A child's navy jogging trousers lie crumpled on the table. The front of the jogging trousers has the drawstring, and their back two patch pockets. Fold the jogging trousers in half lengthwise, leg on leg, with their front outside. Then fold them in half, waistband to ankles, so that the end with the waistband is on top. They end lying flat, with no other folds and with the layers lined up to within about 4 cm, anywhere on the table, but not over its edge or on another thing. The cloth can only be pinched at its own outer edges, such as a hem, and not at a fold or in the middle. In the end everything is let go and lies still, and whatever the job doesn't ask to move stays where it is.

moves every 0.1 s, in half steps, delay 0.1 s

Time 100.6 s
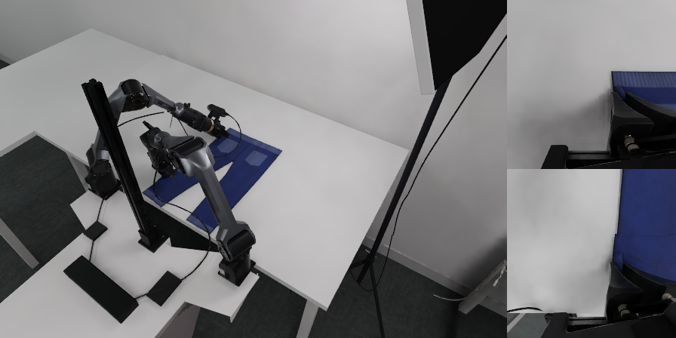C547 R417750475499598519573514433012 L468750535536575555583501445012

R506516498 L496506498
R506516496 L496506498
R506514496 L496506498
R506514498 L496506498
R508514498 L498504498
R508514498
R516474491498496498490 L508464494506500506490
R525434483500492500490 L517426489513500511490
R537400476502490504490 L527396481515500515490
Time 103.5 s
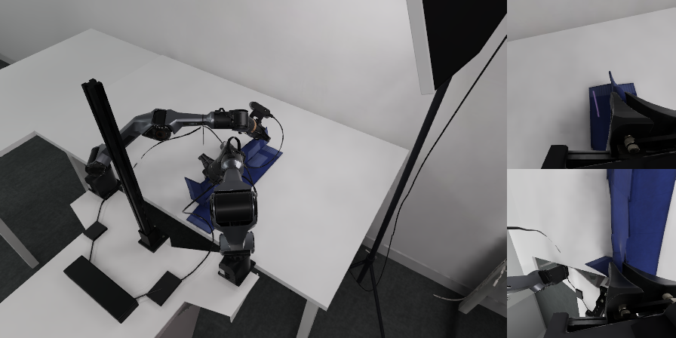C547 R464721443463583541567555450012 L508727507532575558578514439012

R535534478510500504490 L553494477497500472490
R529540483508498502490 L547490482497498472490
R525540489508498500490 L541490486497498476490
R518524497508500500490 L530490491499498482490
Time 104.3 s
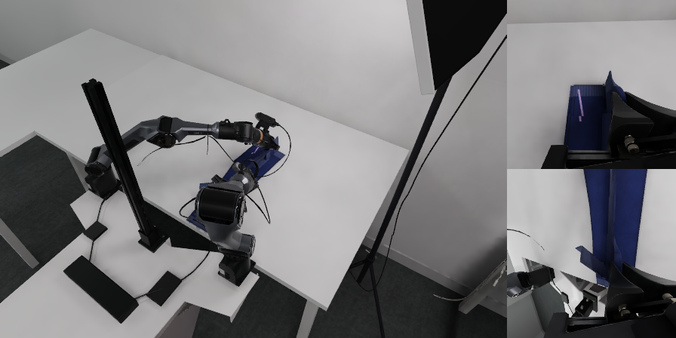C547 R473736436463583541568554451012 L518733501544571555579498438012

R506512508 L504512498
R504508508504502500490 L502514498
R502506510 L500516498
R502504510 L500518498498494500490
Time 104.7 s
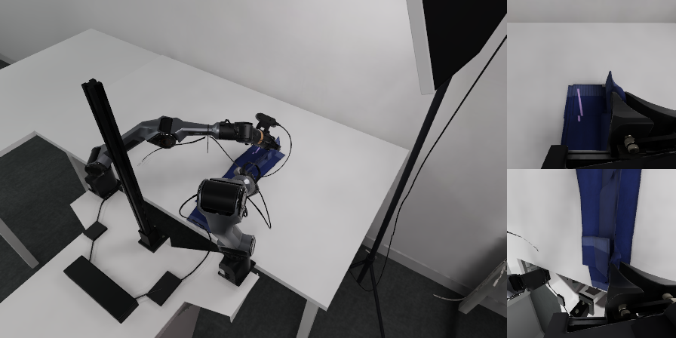C547 R474740435464584541568553450012 L519733501546570554578496438012

R502506506 L500520498
R502506504502500500490 L498522498
R502504504 L498520498
R502502502 L496520498
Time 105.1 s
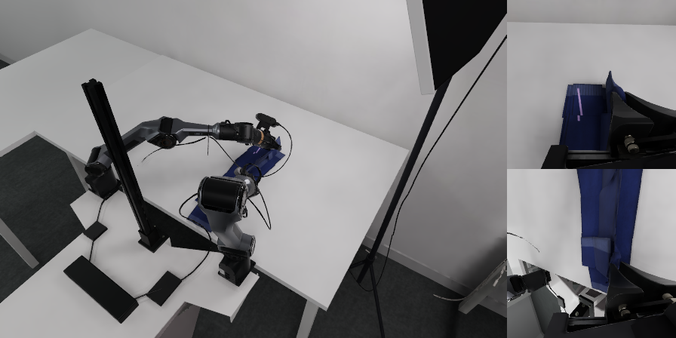C547 R474740436464583542568554450012 L520733501547570554579495439012

L496520498
L496520498
L494520498
L496516496
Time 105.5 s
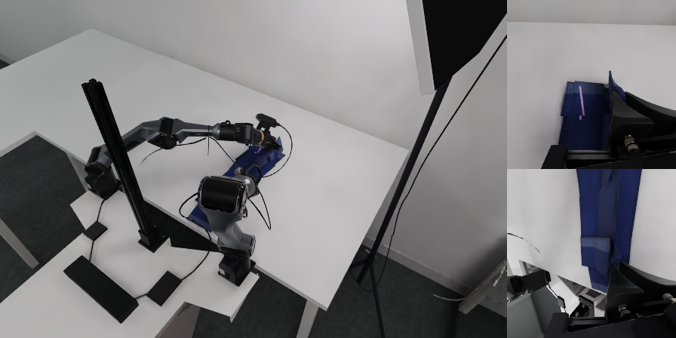C547 R474740436464583542568554450012 L520733501547570554579495439012

L496516496
L496510496
L500490498
L502480500
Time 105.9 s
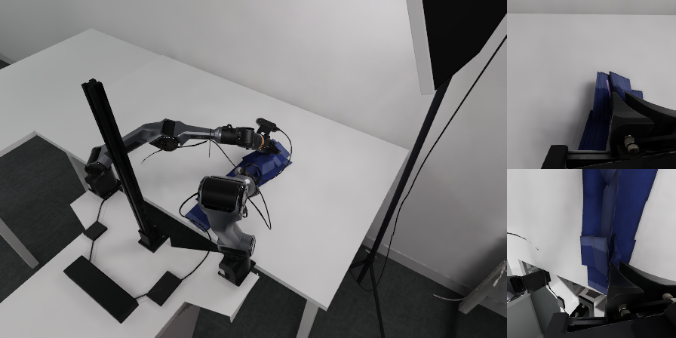C547 R474740437465583543568554451012 L519739501544572554580497439012

L508462502502500492490
L512456501502502490490
L510458504502502490490
L510464504502502492490
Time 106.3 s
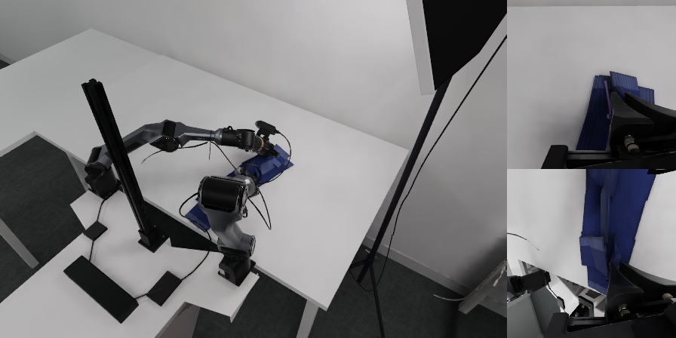C547 R474741437465583543568554451012 L518741500541573554580499441012

L508476502502502494490
L506490502
L502498502
hold
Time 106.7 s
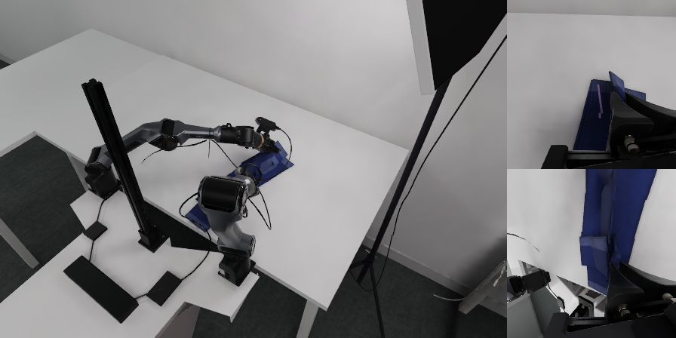C547 R474741437465583543568554451012 L519737501543572554580496440012

hold
hold
L498502502
L498504502
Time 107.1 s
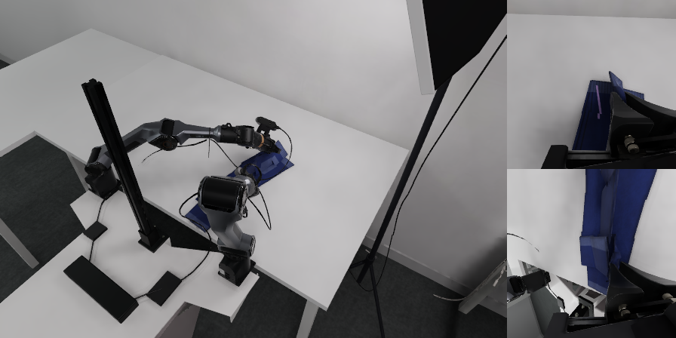C547 R474741437465583543568554451012 L519737500544572554580496440012

L498504502
L498504502
hold
hold
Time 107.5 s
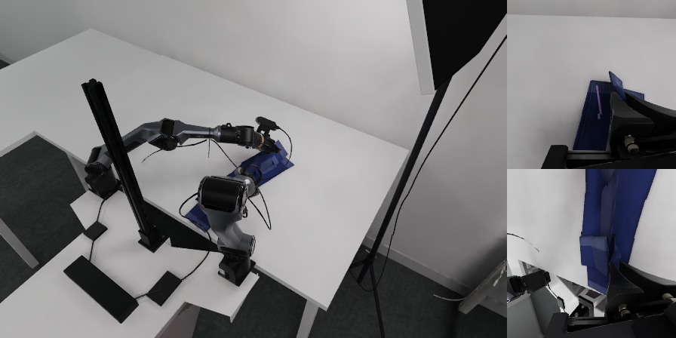C547 R474741437465583543568554450012 L519737501544572554580496440012

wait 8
R502500500502502500490 L513488487508512500490
R504502500502506500490 L529476475516526499490
R506504498502506500490 L544476460520534497490
R506504498502508500490 L550480450520534495490
R508506496502506500490 L546486452518530493490
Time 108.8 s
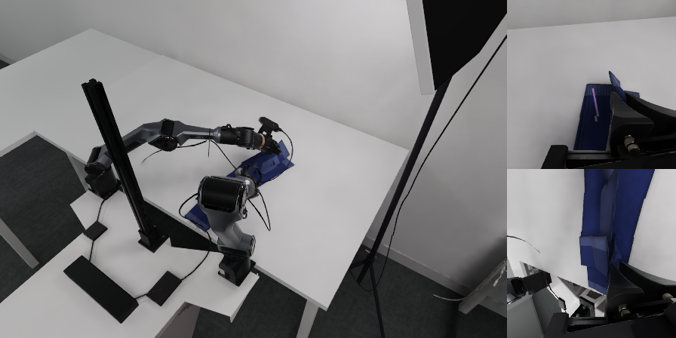C547 R474741437465583544566555449012 L522735498550568554573501431012

R508506496 L532492464512520493490
R508506494 L527500471508516494490
R506506494500502498490 L523508473506514496490
R506506494 L523514473504512496490
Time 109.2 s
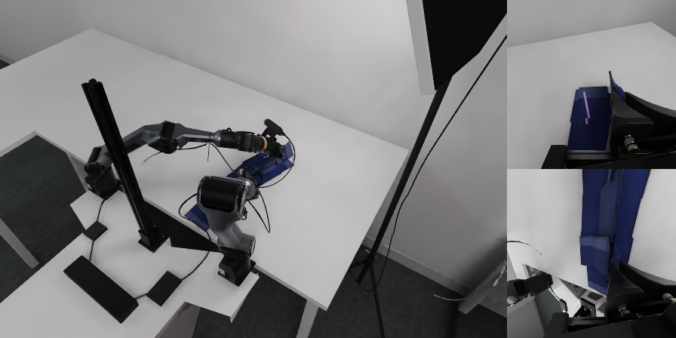C547 R475741437465582545565556448012 L527733494558562553565504424012

R506508494500502500490 L521516473504512498490
R506508494 L519518473504510498490
R506506494 L517520473502510498490
R504504494500502498490 L517520471502510498490
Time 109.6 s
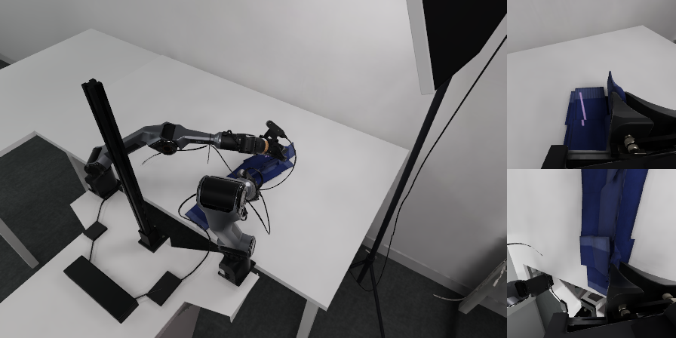C547 R475741437465582546564557448012 L530733492562559551561505421012

R504504494 L515524473500510500490
R502506494 L509518482
R502506494 L505514486
R502504496 L503512488
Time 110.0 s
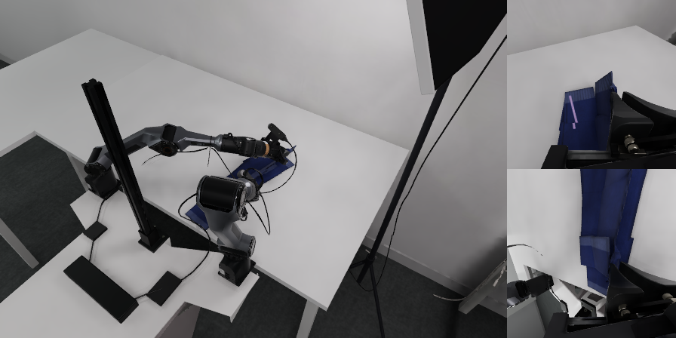C547 R475741436465581547563557447012 L531734490564558550558505419012

R504504496 L504514490
R504506496 L504514490
R504506494 L503514488
R504506494 L504512490
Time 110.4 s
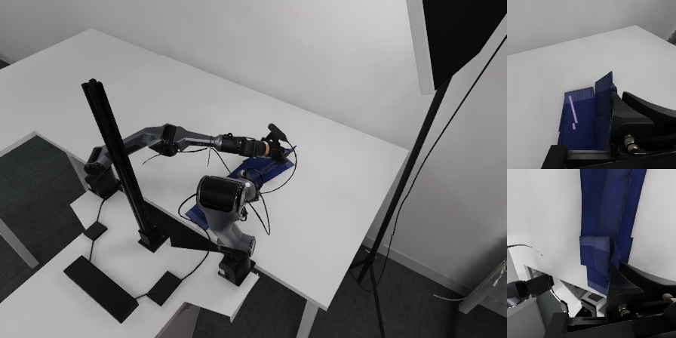C547 R475742436465581547563557447012 L531734490565558549557505418012

R504504496 L502510492
R504504496 L500510494
R504504496 L498510498
R504506494 L498508498
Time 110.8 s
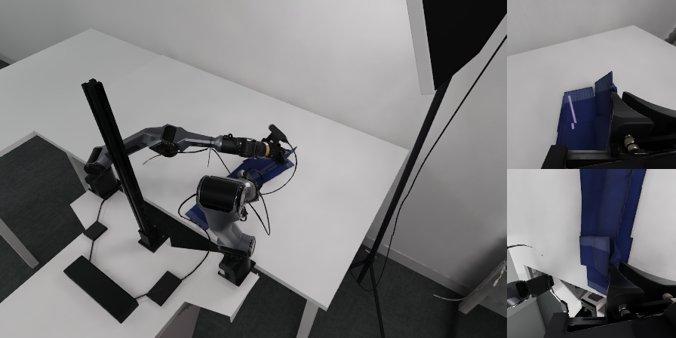C547 R475742436465581547563557447012 L532734489565558549557506418012

R502506494 L498508500
R504506496 L498508500
R504504496 L498506500
R504504496 L498506500
R504504496 L498506500
R504504496 L498506500
R504504496 L498506500
R504504496 L498506500
R504504496 L498506500
R504504496 L498506500
R504504496 L500504500
R504504496 L498504500
R504504496 L498504500
R504504498 L498504500
R504504498
R504504498500500498514 L500504500500498500514
R504504496500500498505 L500504500500498500507
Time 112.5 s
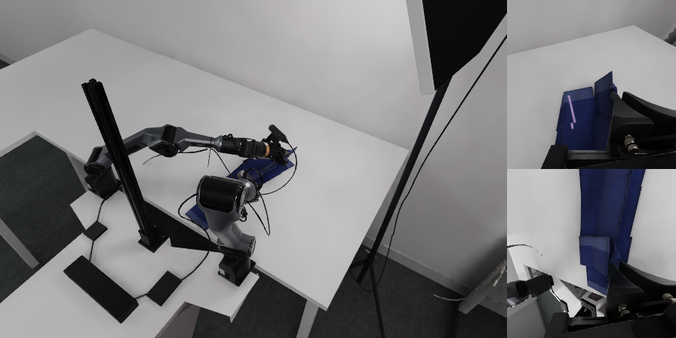C547 R475742436465582546563557447013 L532735489565558549557505418013

L500502500
R498490510 L502478504
R495486512 L506454506504502492500
R495488512 L508450504504502492500
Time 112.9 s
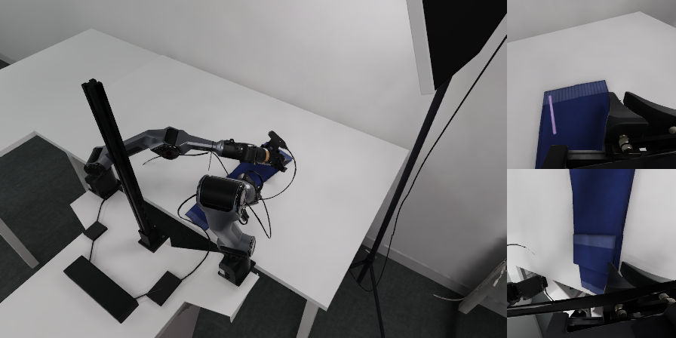C547 R477744434468584545565553446017 L531742488562562548558506418018

R494488510 L508458504504502494500
R494492506502500504514 L504468502504502496514
R496494504500502504514 L498476500504500498514
R504470496500502502510 L478458493502500500508
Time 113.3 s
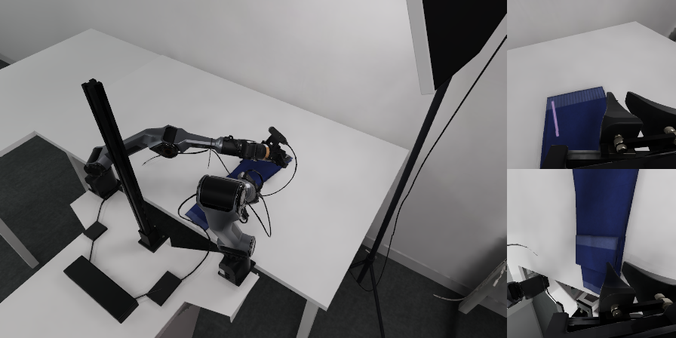C547 R477743435467583545565554447026 L532736488565559548557504418028

R509444490 L459440486
R516444495500494496500 L437444491500494510500
R520460501500488492500 L426458500499490514500
R523470511502484490500 L416476510499484520500
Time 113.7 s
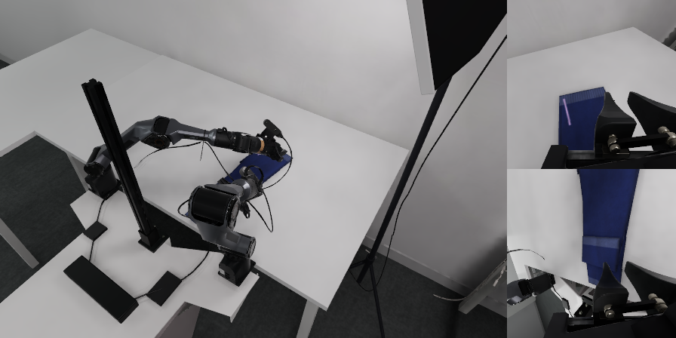C547 R478736435467582546564555447032 L525726487563560549558506419032

R527478521503482488500 L411492516495484522500
R529486529503478486500 L407498517493484522500
R532494532503474484500 L407498515493486520500
R523500523501480488500 L434500511495490514500
